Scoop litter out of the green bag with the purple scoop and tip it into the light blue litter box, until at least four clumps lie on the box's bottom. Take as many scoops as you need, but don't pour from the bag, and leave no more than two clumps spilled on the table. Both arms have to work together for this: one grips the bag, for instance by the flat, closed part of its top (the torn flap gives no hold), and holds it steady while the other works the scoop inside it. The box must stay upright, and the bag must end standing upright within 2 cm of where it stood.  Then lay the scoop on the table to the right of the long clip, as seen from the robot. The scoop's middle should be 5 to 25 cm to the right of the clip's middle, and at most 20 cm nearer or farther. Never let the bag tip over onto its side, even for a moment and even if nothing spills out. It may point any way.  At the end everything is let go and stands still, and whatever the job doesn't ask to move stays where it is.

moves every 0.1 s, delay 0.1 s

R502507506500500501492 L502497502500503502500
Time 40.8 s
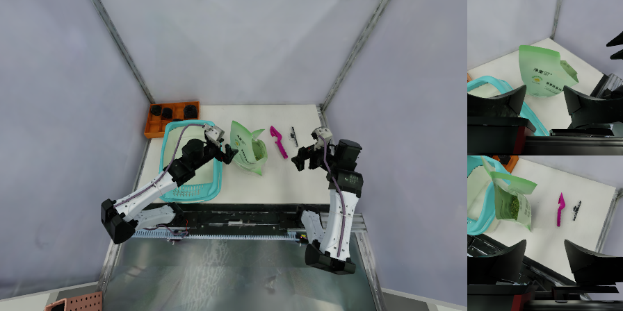C561 R567672342464552577591503541087 L492672357570523567570491430088

R503514512500500502492 L505494504500507504500
R508532528500499504469 L511485508500516508500
R511543543502498505475 L515472512501524510500
R514551555506496506468 L517461514502532509495
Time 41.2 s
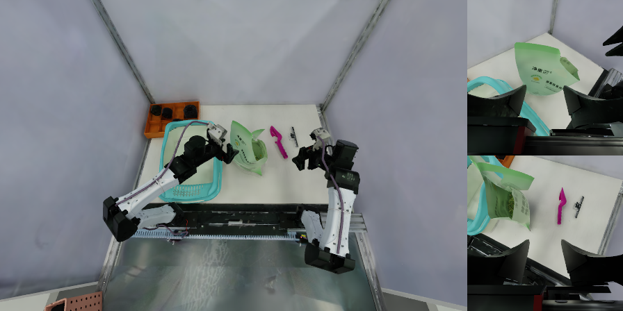C561 R569680345463555575591507540065 L493673359573530562566493426088

R514551560511494505485 L518461509502539508495
R515544559518493502489 L518468504500543505493
R515537558523491499500 L517473501498545503500
R514524552526491495500 L514480501494545498493
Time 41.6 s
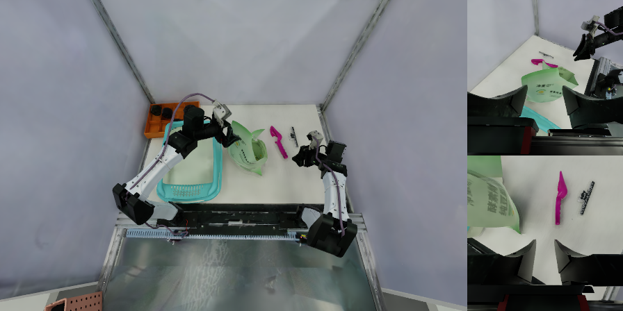C561 R573705358458557571590517540042 L497660369585534540543498410082

R513517548527490493500 L511483503491545493495
R510505538525491493500 L505491506491542489493
R507496529522492493500 L501497508491538487500
R504487520518494494500 L498499501494531487495
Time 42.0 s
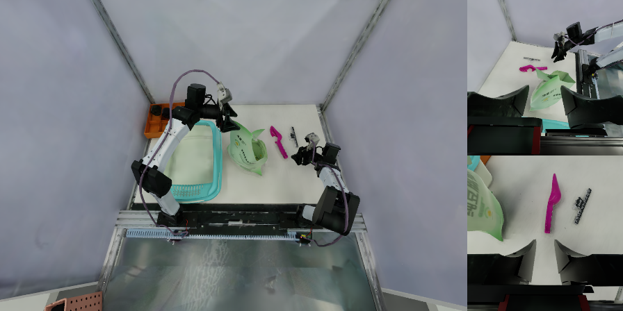C561 R577718368455549575588510546041 L500657379595532506510491401074

R501483513514495496500 L497495496496524487500
R499486507510496498500 L497490487498517490500
R498490504507496499500 L497485485500512492500
R498492502506497499500 L497484487501508494500
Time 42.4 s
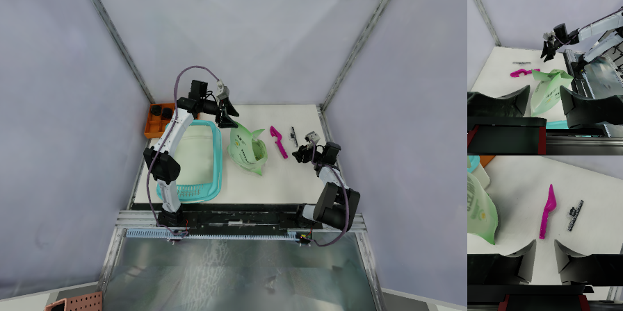C561 R579717372456544578588503548041 L500660382596524487491485402071

R498493502505497499500 L497488490500506495500
R499494501504498499500 L497491492499505496500
R499495501503498500500 L497491493499504496500
R500496500 L497492494499503497500
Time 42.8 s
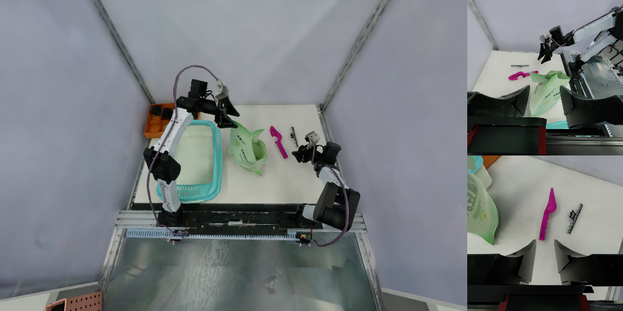C561 R578716373454541579586500550041 L500658380596522484486486402071

R500498500 L498494496499502498500
L499496497
L500497499
hold
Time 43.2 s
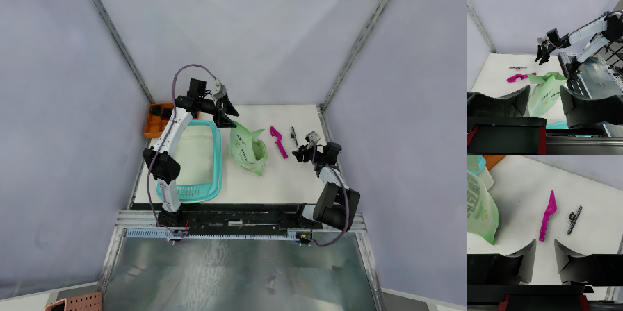C561 R578715373453540579586500551041 L499657379596519481484486402071

hold
L500502501
L500502501
L500502501
L500502501
L500502501
L500502501
L500502501
R499502502500500501500 L501506502
R498504505501499502500 L502509502500500500500
R495509510503497506500 L504519502500501500500
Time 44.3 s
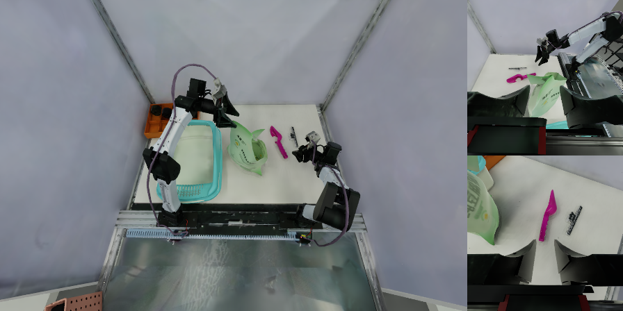C561 R578715373453540579586499551041 L499656379596519481483486402071

R492515514504495509500 L506527501501502500500
R488518516505493511500 L508529499502503500500
R487515517507492512500 L509528498504504499500
R487508518510491510500 L510525497505505498500
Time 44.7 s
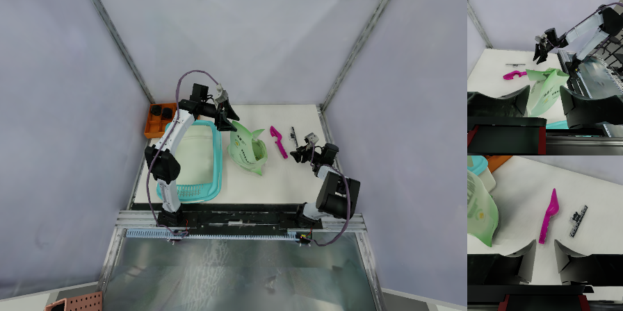C561 R577722376448536578584505554041 L499665380596520480483482403071

R487506518512490509500 L510525496504505498500
R487505517513489507500 L510522494504505498500
R486505516514489506500 L511521492503505498500
R486504514514489504500 L509516493503505498500
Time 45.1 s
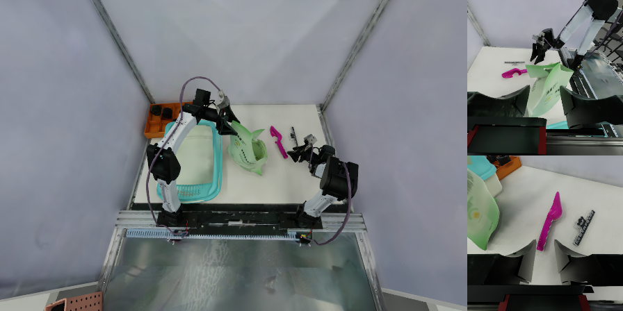C561 R575728381440525576579508560041 L500673380595521479482483403071

R486501513515489502500 L508510493503504498500
R489496511513491501500 L507504494503504498500
R492493510511493500500 L506503494502503498500
R495490509509496500500 L506502494501503498487
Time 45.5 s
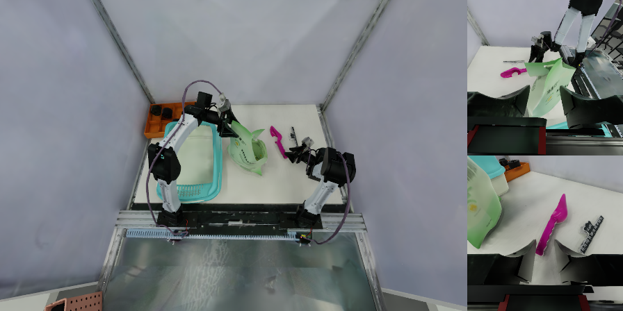C561 R572732382433517573574504567041 L501676380595521478481485403071

R496491508506497500500 L506502494501503498487
R496495507503498501500 L506500493500503498490
R496498506 L506499493500503498500
R496499506 L505499493500503499500
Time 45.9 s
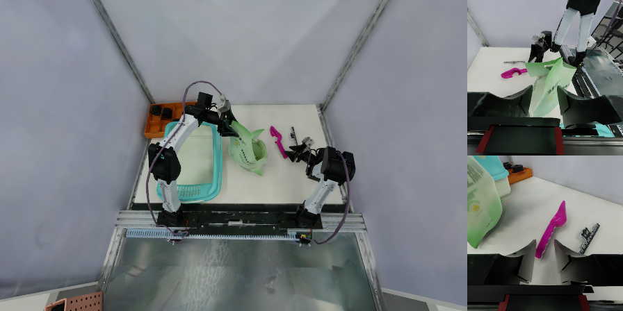C561 R572730383432513572573499569041 L502677380595521477480486403058

R497500505 L503498495
R498500505 L500497497500501499460
R499500503 L499498499500500500460
L499498500500500500460
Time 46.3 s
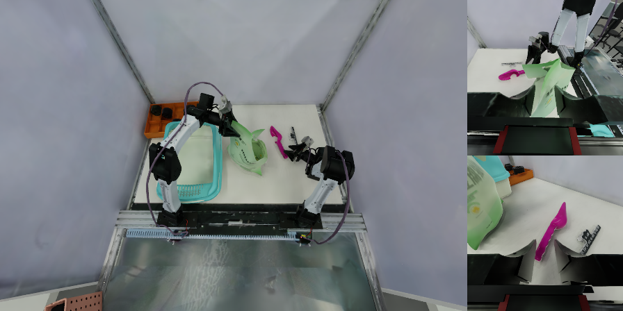C561 R571729385431512572572500569041 L503677378595519475477486404034

L499500501500499501478
L498501503501498501486
L498501504501498502489
L499501504501498502489
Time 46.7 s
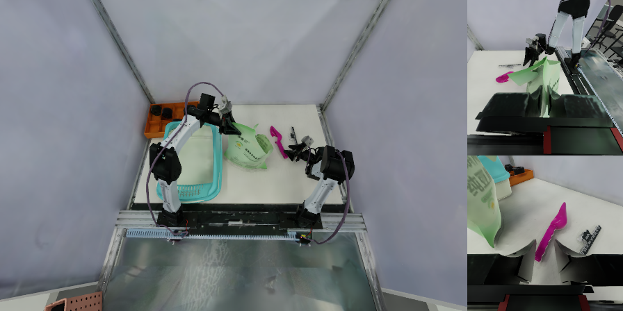C561 R571729385431512571572500569041 L503676377595518473475486404011

L499501504501498502489
L499501504
L499501504
L499501504
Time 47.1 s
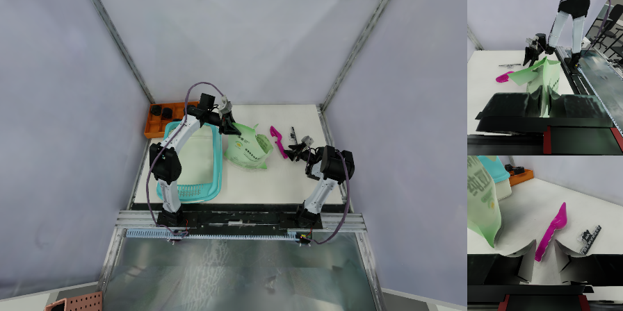C561 R571729385431512571572500569041 L503676377594518473475486404011

L499501503
L499501503
L500501502
L500501502
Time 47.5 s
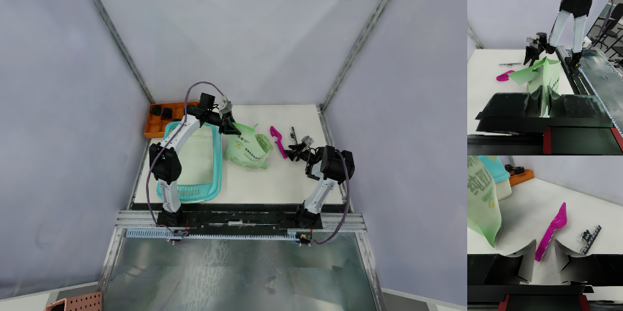C561 R571729385431512571572500569041 L503676377595519474476485404011

L500501502
L500501502
L500501502
L500501502
L500501502
L500501502
L500501502
R498503500500500499523 L502500500
R496505499500500499523 L504498498502500501490
R491511499499500499516 L508496491504500503490
R488517498 L512493484506501505490
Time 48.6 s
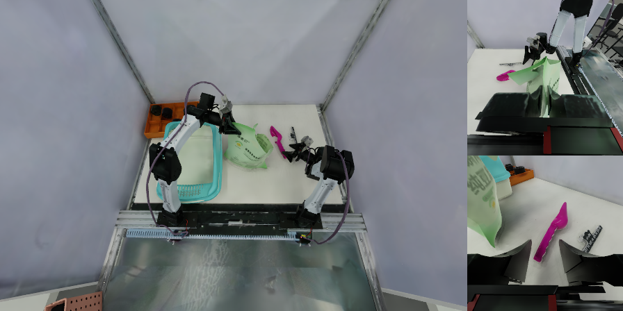C561 R570730385431512571571500570063 L503676377595520474477485404011

R488521498 L518489482507501507490
R489522499500501498500 L521485483507500509490
R494520500 L523480483506501508490
R497517501502502498500 L524475481505503506490
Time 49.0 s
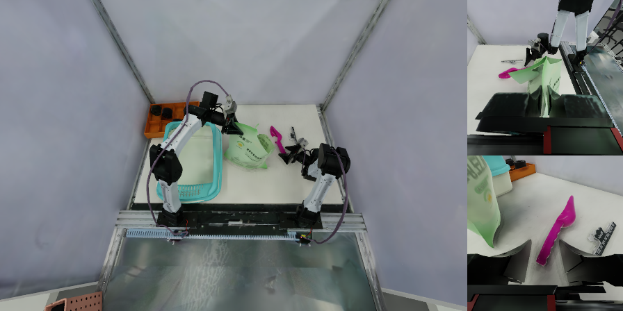C561 R566737385430514570571502571064 L506675376593529478481488403011

R500514501503502498500 L523469482503505502490
R502511502503502498500 L520464484502505498490
R502505502504501498500 L518461483501506495490
R502504502 L519457481502506493490
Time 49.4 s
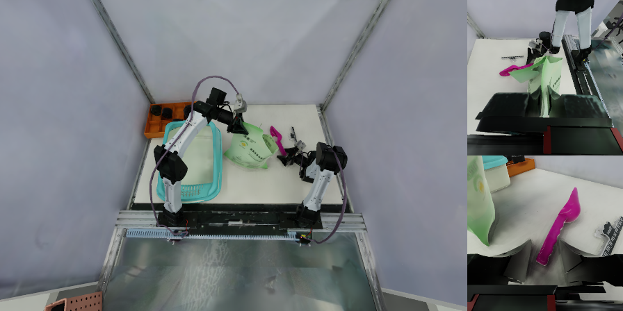C561 R565741385430514570571501570064 L512673375590539480484488402011

R501504501501501499490 L518456480502507491490
R501503500500501499490 L516456479502508489490
R501503500499501500460 L513457479502508488490
R501503499499501500460 L511457480502509487490
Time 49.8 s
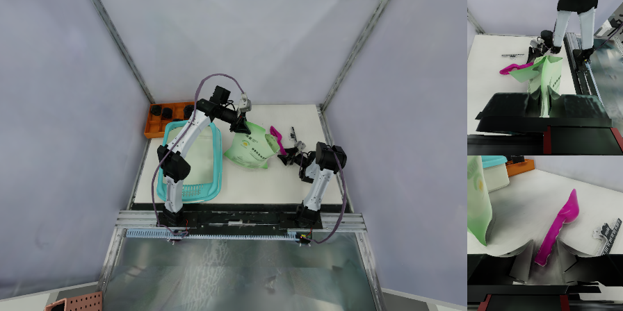C561 R566742385431513571571499570050 L514673375588543482487487402011

R501503499499501500460 L510457479503509487490
R500503499499501500480 L510457479503509487490
R500503499499501500481 L510457479503509487490
R500503499499501500481 L510457478503509486490
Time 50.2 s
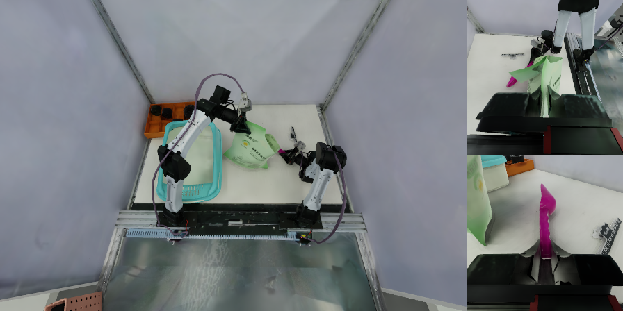C561 R566742386431513571572499570021 L514673375588544482487486402011

R500503498498500500481 L509458479503509486490
R499498498 L507461480502509487490
R500494498 L504463481502509488490
R500481498 L502465481501509488490
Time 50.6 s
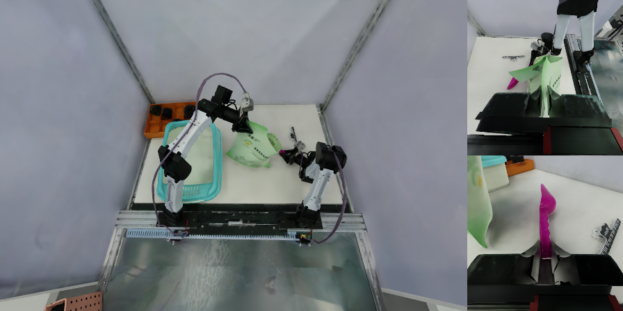C561 R566742386431513571571498570021 L516671375589543483487488402011

R500470498 L501469482501509489490
R500460498 L500476482499509490490
R500455500 L500481484498508492490
R499465499 L500487487498507494490
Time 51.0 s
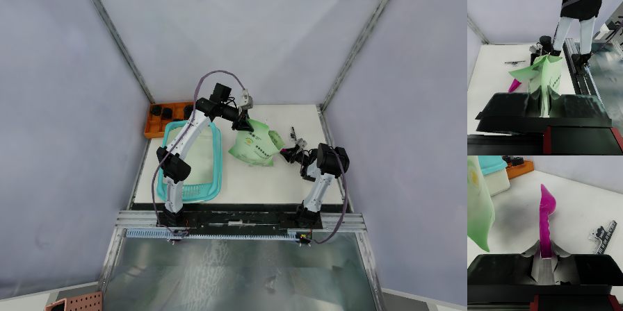C561 R566735386431515571572501569021 L517665373590538482484491402011

R499476498 L501493491498505496490
R498487497 L501498495499504497490
R499490498
R499489499
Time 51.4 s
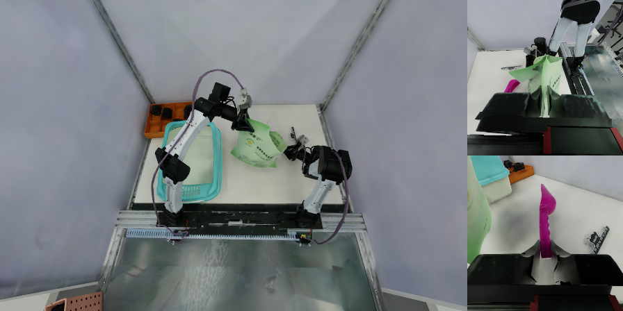C561 R566731385431516571572502569021 L517662370591534477479490403011

R499487500504499499490 L500503501
R499485500505499499490 L500503501
R499485500505499499490 L500503502
R499486500505499499490 L500503501
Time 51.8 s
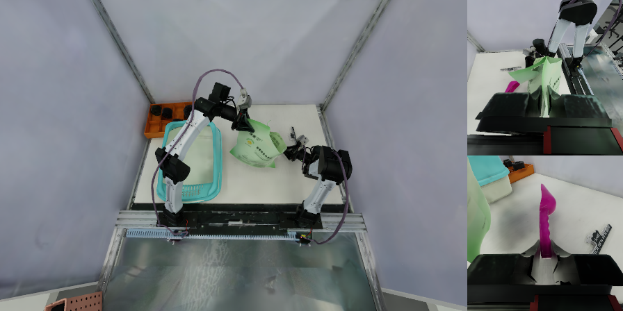C561 R566731385431516571572503569021 L517662370591533476477490403011

R499490500504500499490 L500503501
R499495499 L501503501
L500503501
L500503501
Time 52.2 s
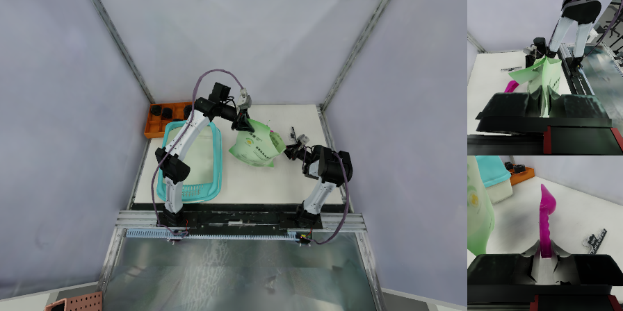C561 R566728385431515571572500569021 L517662370591533476477491403011

R500498501 L500503501
L500503501
L500503501
L500503501
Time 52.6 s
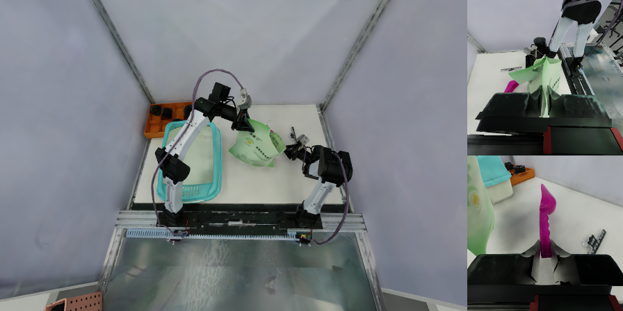C561 R566728385431514571572499569021 L517662370591533476477491403011

L500503501
L500503501
R502496501497501502490 L501503501
R504491503495502504490 L502504501499499501490
R509477505488504508490 L505505500499497501490
R514466507482507512490 L506506500499496501490
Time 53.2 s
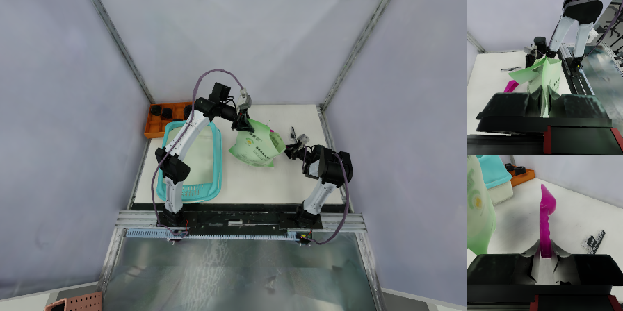C561 R566726385431514571572501569021 L517662370591533476477491403011

R518455508477510516490 L510506499499494501490
R521451507473513518490 L514501496500491501490
R520456501468515520490 L519498495502488500490
R518460497465516521490 L523496496503484500490
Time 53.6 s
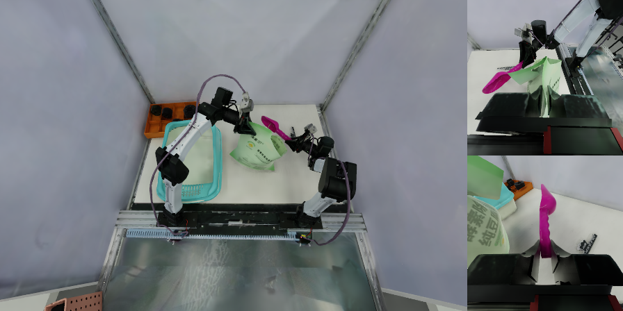C561 R568709387435514574576515564021 L520667368591533476479487403011

R515461491463518522490 L519500502503485500490
R514460487463520523490 L514505510504486500490
R511458480463523524490 L507509517504487499490
R509456474463524524490 L504513520505487500490
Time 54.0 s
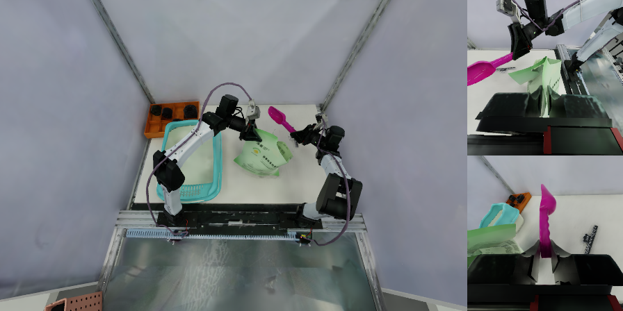C561 R571691385443522579579542545021 L525669362592532477481486403011

R506455465464526524490 L499513521505487499490
R503454459465527525490 L497509521505488498490
R498457448465528526490 L491508521505489496490
R494460440466528527490 L487510524504490495490
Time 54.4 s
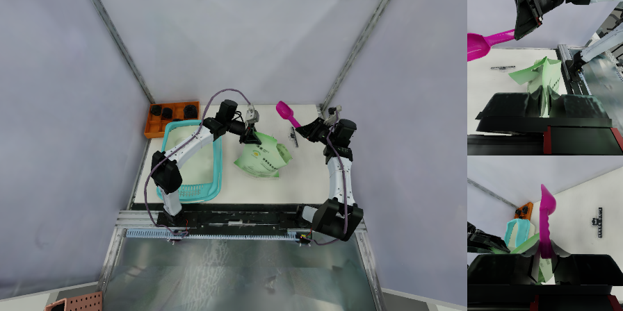C561 R570672375455532584575564515021 L525674361593531480483486402011

R491466431467527528490 L485512525503490495490
R488471425469526528490 L485511525503490495490
R485480421472523527490 L489510524503490496490
R483486419474521525490 L493509524503490498490
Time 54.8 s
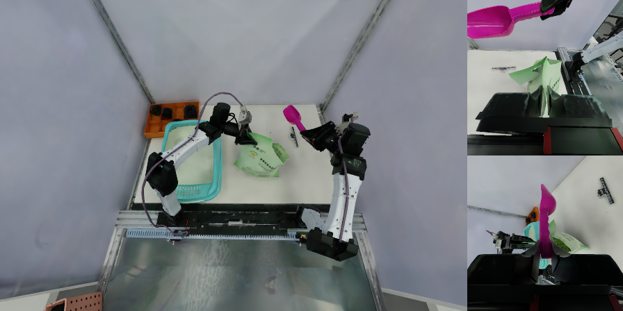C561 R566655355468540586558580485021 L520675362595524480483486403011

R481492418476519523490 L497507523503490499490
R481495419478519521490 L499506522503490500490
R483499425482517519490 L499507522503490501490
R484503432484515517490 L499507522503489502490
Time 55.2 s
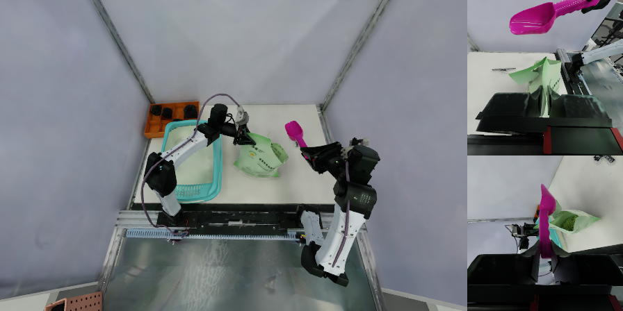C561 R558647330474544586539586468021 L519676362595521479482486403011

R491507452486513514490 L499507522503489502490
R494508467487511511490 L499507522503489502490
R494507482490505509490 L499507521503490502490
R495504492492502507490 L500506520503490502490
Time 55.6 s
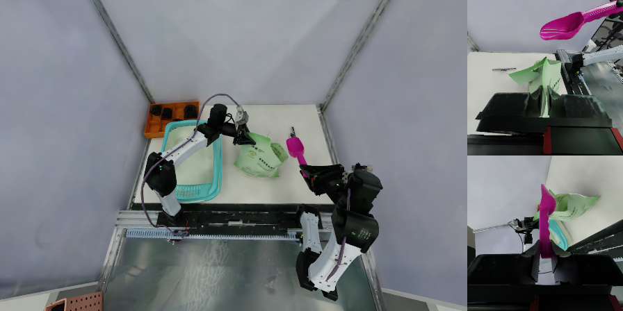C561 R554647314480548585525587457021 L519676363596520480482486403011

R497501498495501505490 L500506518504491503490
R498498500497500503490 L500506516503492503490
R499497501498500503490 L500506513502493502490
R499496502498500503490 L501506511502494502490
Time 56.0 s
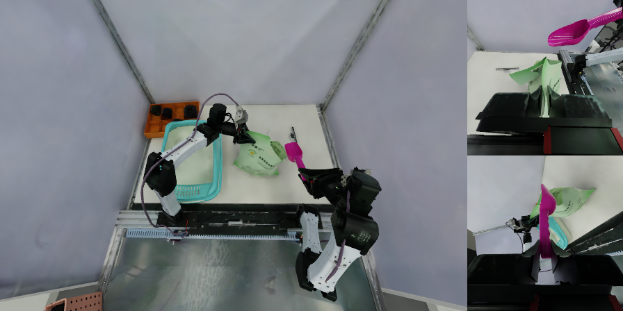C561 R554649312479551584523586454021 L519676365596521483485487402011

R499497502 L500506509502495502490
R500498503 L500506506501497502490
R500500504 L500506504
R501501504 L500506503
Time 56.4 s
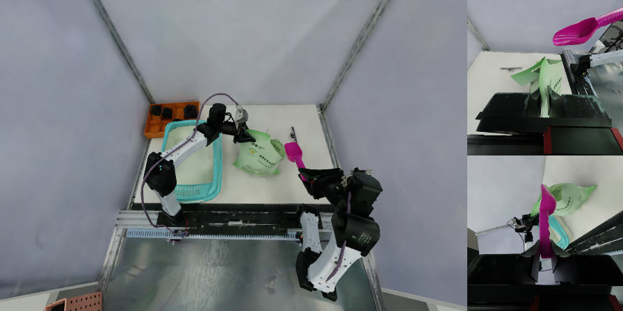C561 R553647312478551583521586453021 L519676367597521487489489401011

L500506502
L500506502
L499506502
L500506501498499502490
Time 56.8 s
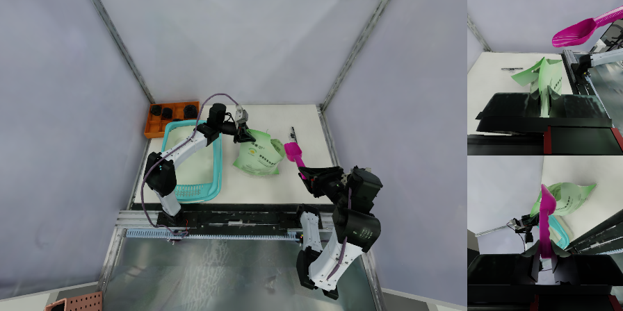C561 R554648313477552582520585452021 L519676367597521487489491401011

L500506501498499502490
L500505501498499502490
L500506500497499502490
L500505500497500502490
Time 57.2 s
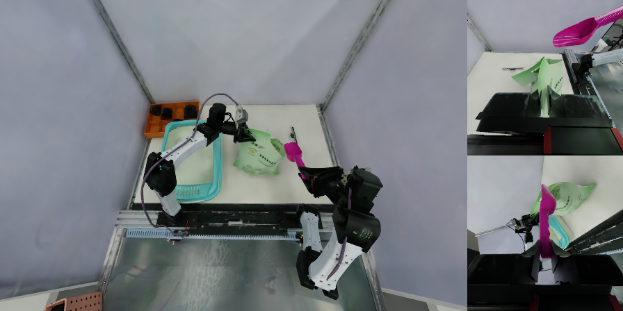C561 R554648313477552582520585452021 L519676367597521488489491401011

L500505499497500501490
L500505499497500501490
L500505499
L500505499
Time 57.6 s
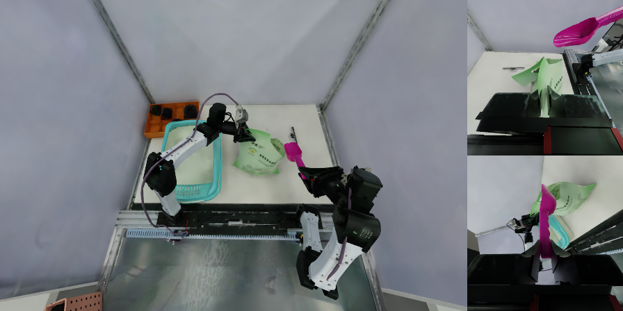C561 R553648313478552582520585452021 L519676367597522488490491401011

L500505499
L500505499
L500505499
L500505499
L500504499
L501503499
L502502499498500502490
L506499499498500503490
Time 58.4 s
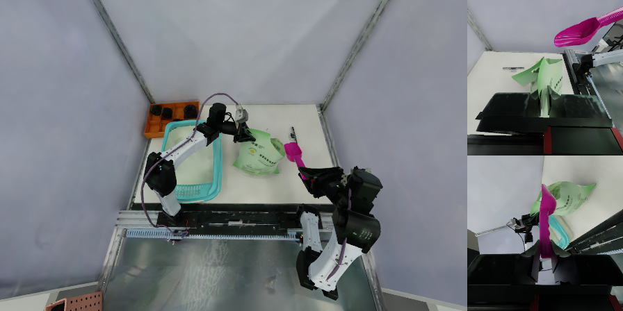C561 R553648313478552583520585452021 L519676368597522488490491401011

L509496500499501504490
L513492499499501505490
L516489496501502506490
L515486493502503505490
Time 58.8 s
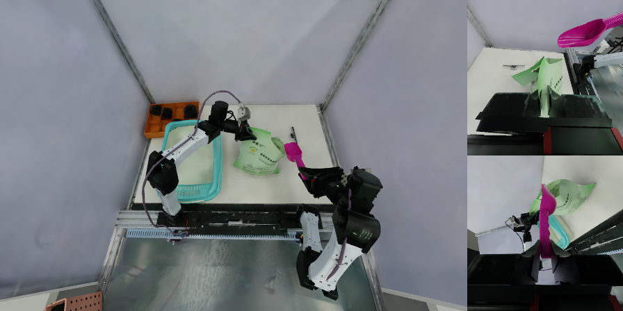C561 R553648313478552583520585452021 L521675369596526490493488401011

L513483492503503504490
L510483491503504502490
L509482490504504500490
L508482490504505498490
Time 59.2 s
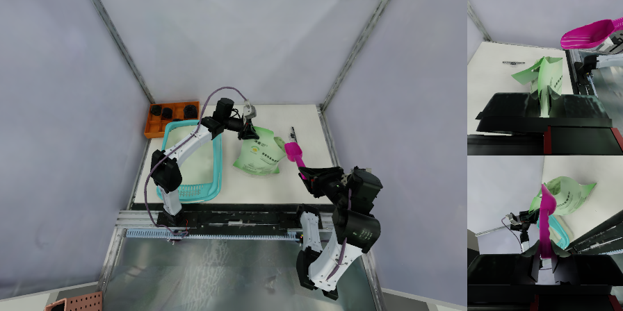C561 R554647313478552583520585452020 L523675370594533491496486401011

L507483491505505497490
L508482491505506496490
L508482491505506496490
L508483491505506496490
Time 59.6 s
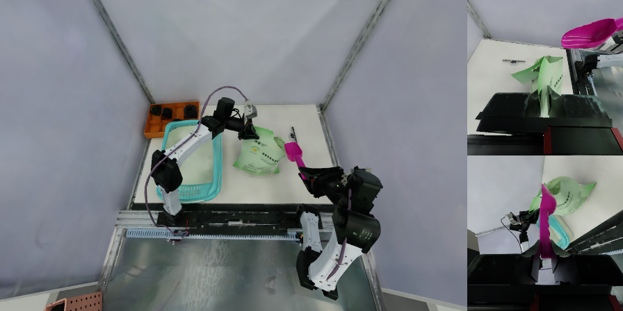C561 R554647313478552583520585452020 L523675370593535492497486401011

L506485492505505495490
L505489494505504495490
L505492494504504495490
L502496495504504494490
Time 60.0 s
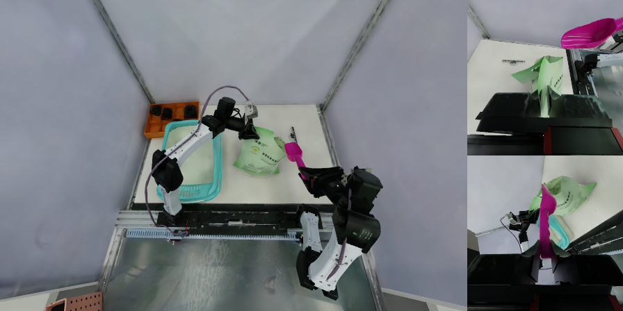C561 R554647313478552583520585452020 L524675370593535491496486401011

L499499496504504493490
L494501496504504491490
L490504497503503491490
L488506497501503491490
L488507499501502492490
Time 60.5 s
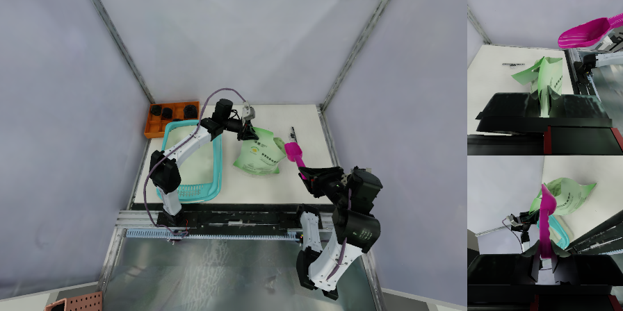C561 R554647313478552583520585452020 L522675369595530490493488401011

L491506498501502494490
L493506498501501495490
L495506498500501497490
L496506497
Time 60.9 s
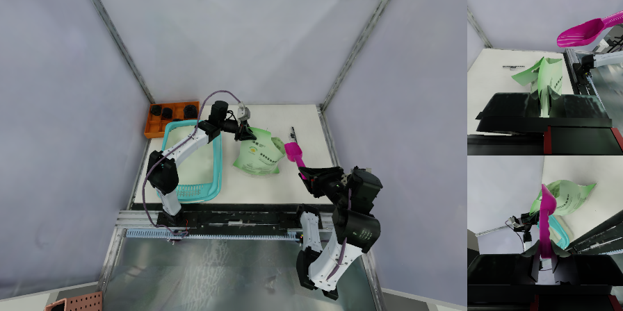C561 R554648313478552583520585452020 L520676369596524489491489401011

L496506497
L496506497
L496506497
L497506498
